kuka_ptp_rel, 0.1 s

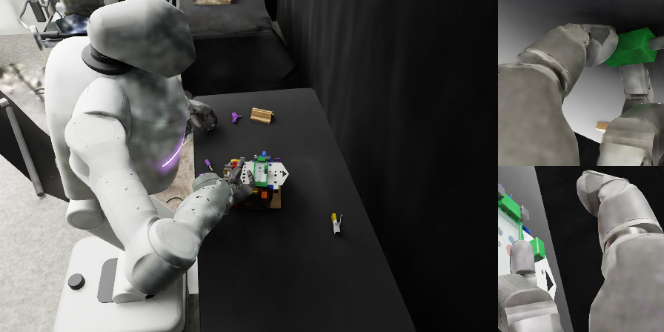R joints 90 -62 -33 123 15 -28 5, 336 -27 200, 19 98 -1, -29 7 95, 48, tips -51 -67 200, -48 -125 200, -24 -78 97, -5 -82 91, 16 -87 80. L joints 15 -71 13 101 -84 -57 -30, 238 385 12, 33 -22 -92, 58 81 1, 10, tips -41 85 192, -41 103 192, -25 77 99, -5 79 94, 14 83 85. Camera 259 -829 1058, 8 68 -73, 99 -12 0

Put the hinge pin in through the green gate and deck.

R: GRIP(49.5)
L: PTP_REL {A1 0.38, A2 -2.71, A3 0.79, A4 4.48, A5 1.27, A6 0.40, A7 -1.61}
L: GRIP(0.0)
